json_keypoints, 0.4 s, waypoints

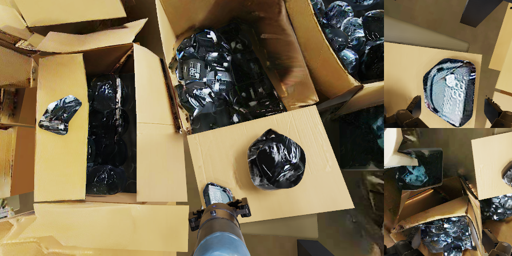R 378 -285 610, 48 1 -88, 2 100 2, 87. L 302 190 297, -1 0 -100, -29 96 1, 88. Camera 454 196 847, 12 12 -99, 1 -99 -12
{"right": {"points": [320.4, -286.3, 714.9, 376.8, -338.8, 608.5, 378.9, -231.8, 610.6]}, "left": {"points": [303.0, 189.1, 417.3, 286.4, 241.1, 297.6, 317.5, 138.0, 296.9]}}

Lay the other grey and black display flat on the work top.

{"left": {"points": [349.0, 271.4, 453.5, 337.1, 328.4, 335.5, 356.8, 222.7, 331.6]}}
